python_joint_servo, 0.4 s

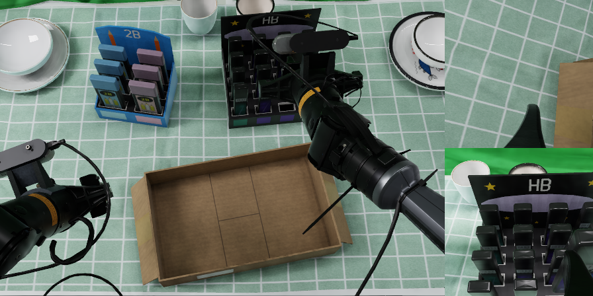R joints 35 93 -65 -59 28 72, 422 -108 204, 82 10 -57, 12 -99 0, 21. L joints -31 56 -46 12 58 -55, 212 213 177, 44 -9 -89, 27 -94 23, 64. Camera 4 -2 851, 39 2 -92, 1 -100 -1
right.servo_j([0.619, 1.620, -1.137, -1.034, 0.485, 1.264])
right.gripper.move(0.021)
left.servo_j([-0.548, 0.972, -0.806, 0.210, 1.020, -0.958])
left.gripper.move(0.064)

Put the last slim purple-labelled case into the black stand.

right.servo_j([0.615, 1.653, -1.084, -1.185, 0.447, 1.431])
right.gripper.move(0.000)
left.gripper.move(0.065)
